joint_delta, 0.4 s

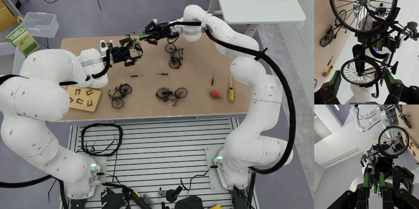R joints -12 65 52 -68 49 110 0, 644 55 196, -30 95 3, -35 -8 -93, 17. L joints -26 10 11 -129 -116 119 28, 574 64 177, 36 -92 -14, 44 4 90, 76. Camera -143 4 1028, 41 -2 -91, -5 -100 0

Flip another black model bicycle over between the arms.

R519491495499500514505499 L502500499500500500500460
